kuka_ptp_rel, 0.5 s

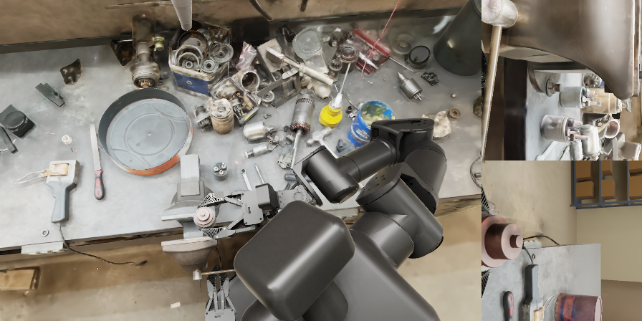R joints -16 -61 46 -160 -57 30 -26, 285 50 242, 54 80 -28, 83 -56 0, 52. L joints -11 70 -102 -121 9 -31 55, 179 98 35, 80 -54 -26, -56 -83 0, 1. Camera 109 74 1001, 28 -25 -93, -65 -76 1

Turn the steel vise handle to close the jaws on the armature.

R: GRIP(10.3)
L: PTP_REL {A1 -1.49, A2 17.14, A3 -0.32, A4 -21.08, A5 -0.24, A6 4.69, A7 -2.81}
L: GRIP(2.4)
